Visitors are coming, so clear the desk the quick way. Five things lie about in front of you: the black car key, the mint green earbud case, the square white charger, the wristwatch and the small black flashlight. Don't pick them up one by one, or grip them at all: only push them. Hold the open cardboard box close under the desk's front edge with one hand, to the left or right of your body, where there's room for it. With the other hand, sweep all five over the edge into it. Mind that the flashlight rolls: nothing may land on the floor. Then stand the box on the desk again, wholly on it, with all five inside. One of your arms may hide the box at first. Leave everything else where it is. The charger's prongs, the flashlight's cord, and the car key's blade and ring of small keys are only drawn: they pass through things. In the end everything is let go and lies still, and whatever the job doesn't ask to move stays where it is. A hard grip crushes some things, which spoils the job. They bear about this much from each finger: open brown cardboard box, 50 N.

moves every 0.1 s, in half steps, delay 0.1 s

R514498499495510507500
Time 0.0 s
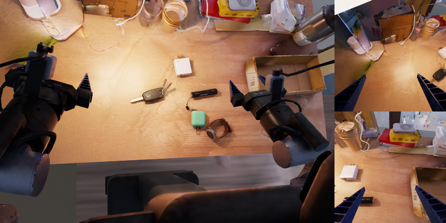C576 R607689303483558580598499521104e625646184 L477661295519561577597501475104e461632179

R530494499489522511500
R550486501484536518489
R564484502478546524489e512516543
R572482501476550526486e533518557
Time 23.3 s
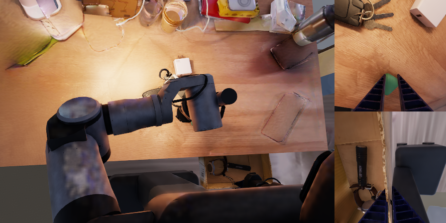C576 R621740214494599512503512401010e648620166 L570713281519597514570476568025e492639255

L514520483500500498500
L525508468500500496500
L546500450497498492500
L555500441497496490500
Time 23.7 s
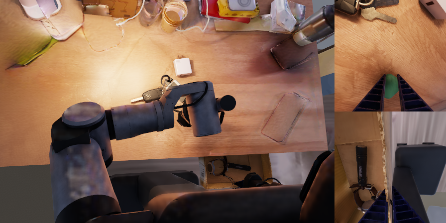C576 R621740214494599512503512401010e648620166 L574715278521597514568475569025e494641253

L560500432497494488500
L560500432495494486500
L562500434493496485500
L563500438492494483500
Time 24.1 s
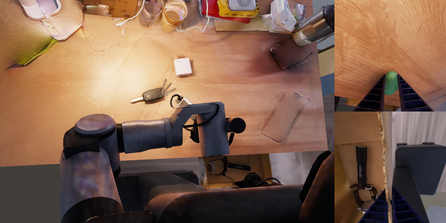C576 R621740214494599512503512401010e648620166 L587715264530595513562471573025e499646246

L565500438488494479500
L566500436482496478500
L565502442478496476500
L565502444475496472500e507508483
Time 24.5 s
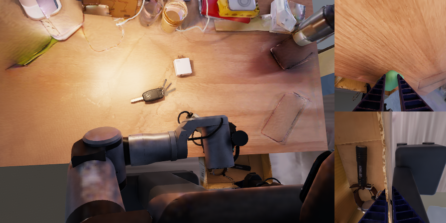C576 R621740214494599512503512401010e648620166 L599715254543590505555469578025e502649241

L558502453477498472500e503504490
L550504457482500476500
L545502464486502479500
L543498466486502481500
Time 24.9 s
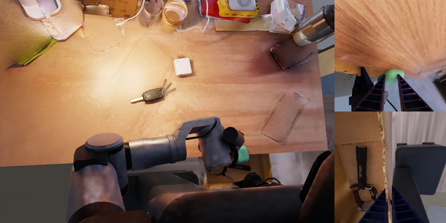C576 R621740214494599512503512401010e648620166 L611714244559580493549471582025e503650238

L519480486493500489500
L496466502
L465460537502500504500e467482539
L444462567505498510500e457472554
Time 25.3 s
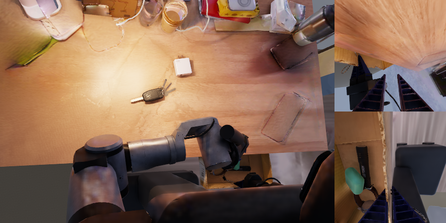C576 R621740214494599512503512401010e648620166 L613710243564576489547472584025e502650239

L427478599511496515500
L423490607514496519500
L418500616514494523500
L420498616514494521500
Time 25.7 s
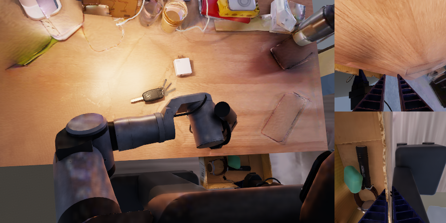C576 R621740214494599512503512401010e648620166 L598707262555584496548473583025e494643249

L418498616514494521500
L416500616514494521500
L418500616514494519500e486476521
L416500616514492521500e492480519
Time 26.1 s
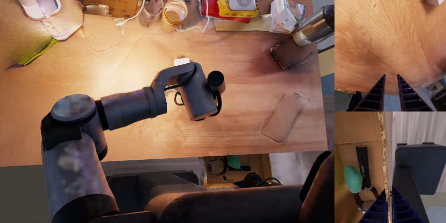C576 R621740214494599512503512401010e648620166 L582707285542591506549472582025e490636257

L416500616514490519500
L416500618514492519500
L416500614512492519500
L420498610512494517500
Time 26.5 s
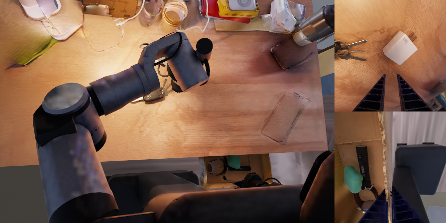C576 R621740214494599512503512401010e648620166 L563707311527595518549470582025e489631262

L437500582509494513500e507486513
L455500558507494509500e509496505
L482502524
L493502509
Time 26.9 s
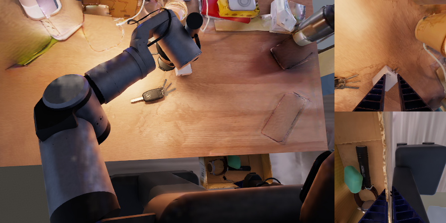C576 R621740214494599512503512401010e648620166 L553707323520595523548470582025e490628264

hold
hold
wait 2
L500522500500502502500
L500544500
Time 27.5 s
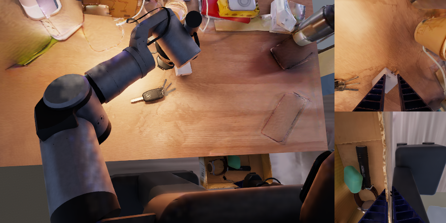C576 R621740214494599512503512401010e648620166 L554708324520595524549470582025e491628264

L498546498
L496540496
L513522489500502498500
L526510480501502494500
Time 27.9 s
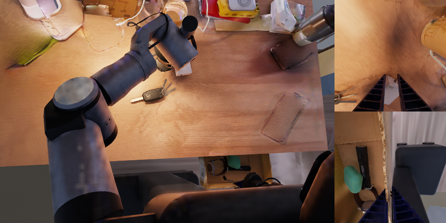C576 R621740214494599512503512401010e648620166 L554714324519595524550470581025e493630263

L538500478508520495500
L540500478512538499500
L538500476514540501500
L538500472512538501500
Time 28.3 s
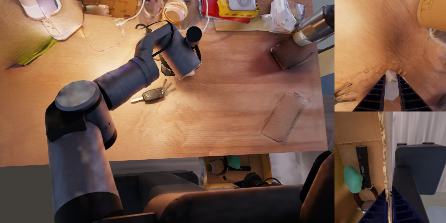C576 R621740214494599512503512401010e648620166 L561715320526593526562464570025e494632262

L543502460512536501500
L546502450512532501500
L548502435508526499500
L548502429506520499500
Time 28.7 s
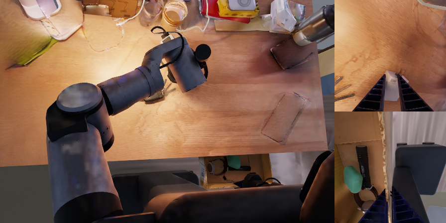C576 R621740214494599512503512401010e648620166 L570714313531591527577459549026e493633261

L547502423502514498500
L547502417498510498500
L541502420496504496500
L543502418e511532467
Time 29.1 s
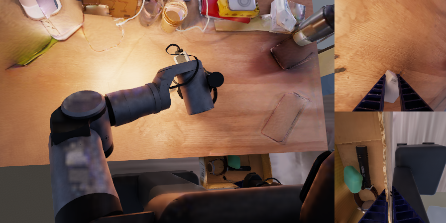C576 R621740214494599512503512401010e648620166 L579714299534590526580457542026e494637257

L541502418496500496500e515532464
L542500416491498495500
L539502422491496495500
L541502422491494495500
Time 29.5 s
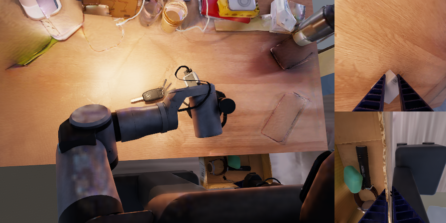C576 R621740214494599512503512401010e648620166 L587714284536590524578457545026e497642251

L543502420491492493500
L545500420489494491500
L545500420485494489500
L545500424483494488500
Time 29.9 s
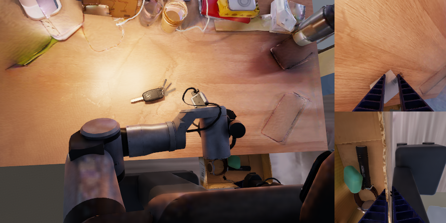C576 R621740214494599512503512401010e648620166 L597714267541589519572456553026e502647244

L547502425476494484500
L549500425470496479500
L546502434468496479500e503506488
L545502440470496479500e503504492
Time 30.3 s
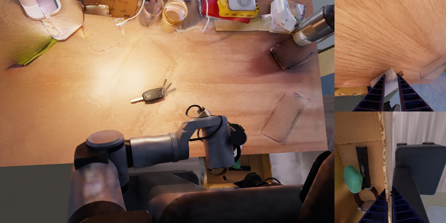C576 R621740214494599512503512401010e648620166 L607714252553585503564458564026e504649239

L543502446476500478500
L541504448478502480500
L534496457483502486500
L527488467489502489500
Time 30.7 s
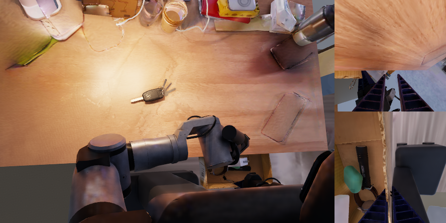C576 R621740214494599512503512401010e648620166 L615714242564576490559459570026e504650239

L501474494495502492500e488492519
L477468514e471486533
L438472546501498510500
L411480560500494520500
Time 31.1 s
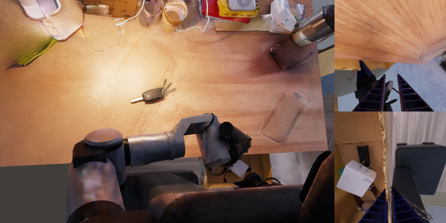C576 R621740214494599512503512401010e648620166 L613709243565575488559460571026e501648242

L392490574503492528500
L388494571503492530500
L386496571503492530500
L386496573503492528500
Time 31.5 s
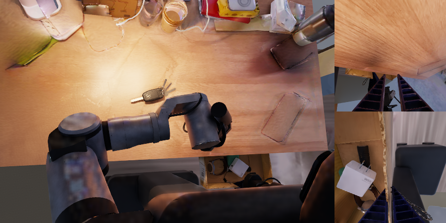C576 R621740214494599512503512401010e648620166 L587708259547588492562474574026e489642249

L386496573502490526500e457476514
L384498573505490528500e461480508
L384500569502490526500
L384498571502490526500
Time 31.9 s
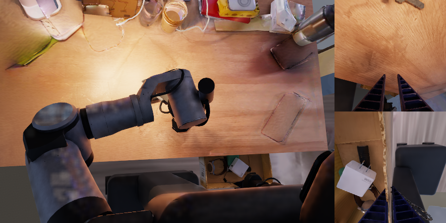C576 R621740214494599512503512401010e648620166 L567708272531595496561483577026e482637253

L382500575505488528500
L384500573506488526500
L384500571504490524500e474480504
L386500569504490524500e480482504
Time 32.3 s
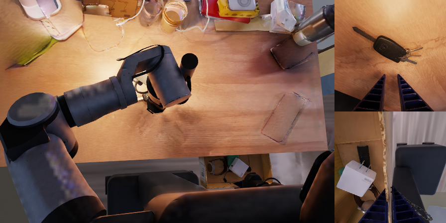C576 R621740214494599512503512401010e648620166 L540708288511599501558492581026e475630256

L414500552504490518500
L441500536503494514500
L473500516501498506500
L488500505
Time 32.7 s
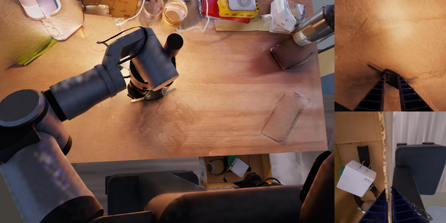C576 R621740214494599512503512401010e648620166 L528708296502600504554496584026e472628257

hold
hold
hold
L498522500
L498544500
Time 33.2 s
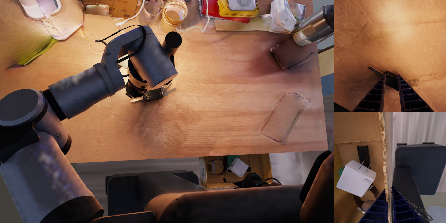C576 R621740214494599512503512401010e648620166 L527708297502600504554496584026e472628257

L497548494
L497538494
L515520487
L530510475
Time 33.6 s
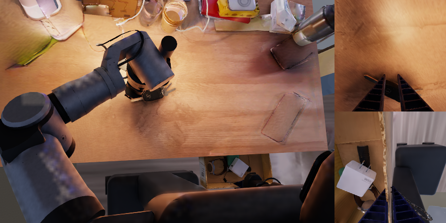C576 R621740214494599512503512401010e648620166 L527715297502600504554496584026e474630256

L553502463500498498500
L562502456500496498500
L572502451
L572502451498500498500
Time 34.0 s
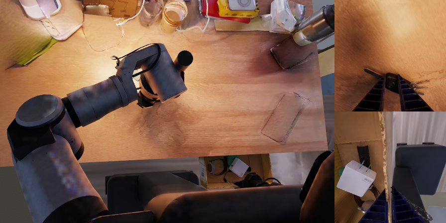C576 R621740214494599512503512401010e648620166 L539716289502600504551496586026e480634255

L574502451493500491500e537530485
L572502453491502485500e530530479
L570500455490504481500
L572500455488506481500
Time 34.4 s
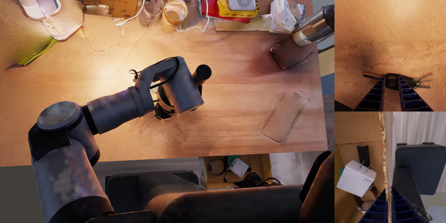C576 R621740214494599512503512401010e648620166 L553716280511599499552495585026e486639253

L572500453488508481500
L572500453488508479500
L568502452488510479500
L568502452490510481500
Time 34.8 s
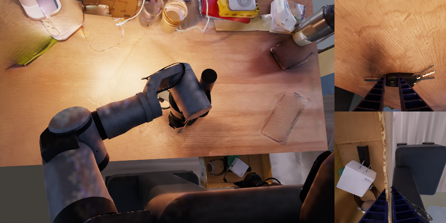C576 R621740214494599512503512401010e648620166 L566716272523597491557494582026e490641251

L568500452490510481500
L568500448492512481500
L563502446496514482500
L563500442500514482500
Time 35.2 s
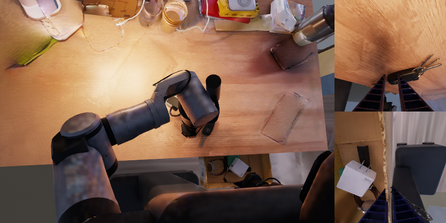C576 R621740214494599512503512401010e648620166 L582715262536592483563489577026e495645247

L563500442507512485500
L563498440511512489500
L562496436513514489500
L560496436515514491500e521508488
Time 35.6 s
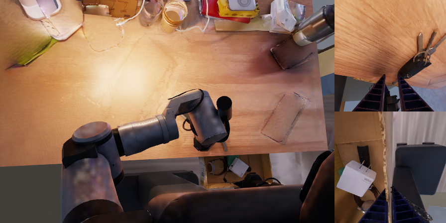C576 R621740214494599512503512401010e648620166 L593715252542589486567479571026e499647244

L552496437507510489500e517504492
L547496443499508488500
L534496457495502490500
L530490459491502491500
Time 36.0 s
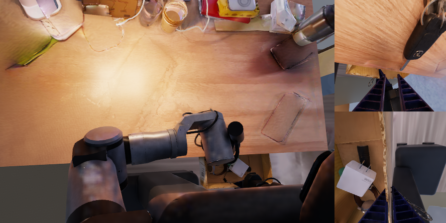C576 R621740214494599512503512401010e648620166 L603714240549586486569471566026e503648242

L510470483493502495500
L494454503
L459446530504498504500e461480536
L430444543509498507500e444474541
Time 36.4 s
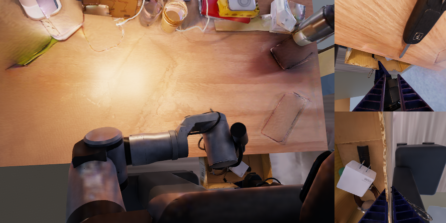C576 R621740214494599512503512401010e648620166 L603708239550585483569472567026e501648242

L400460551516498517500
L388470548520498522500
L382478549520498522500
L382476549520498522500
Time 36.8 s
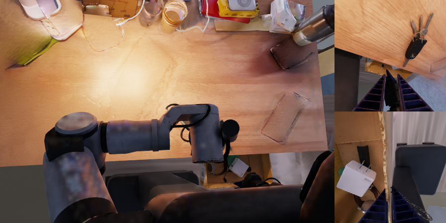C576 R621740214494599512503512401010e648620166 L582702249538592494571475565026e488642248

L380478549520496522500e436478498
L382478549520498520500e437476492
L384482545518496520500
L386480545518496520500
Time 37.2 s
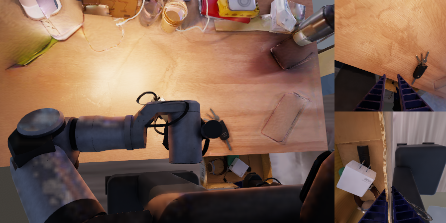C576 R621740214494599512503512401010e648620166 L556698260522597508574478564026e475637249

L417484534513498515500
L444488525509500509500
L475494510505500506500
L492498503
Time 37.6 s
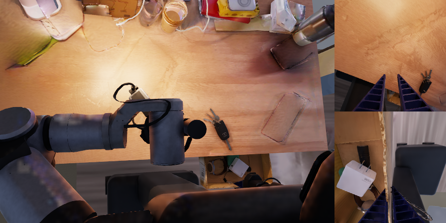C576 R621740214494599512503512401010e648620166 L541695266512598516575480563026e466631249

hold
hold
hold
L528506501501504494500
L553512507501510490500
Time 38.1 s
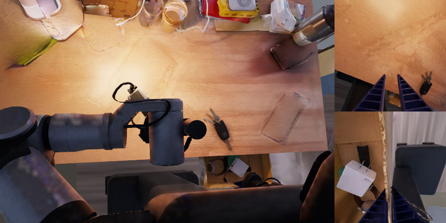C576 R621740214494599512503512401010e648620166 L542695267514598517575478562026e468632250

L587522512501516486500
L612528520501518484500
L624532521502518482500
L623534523504518480500
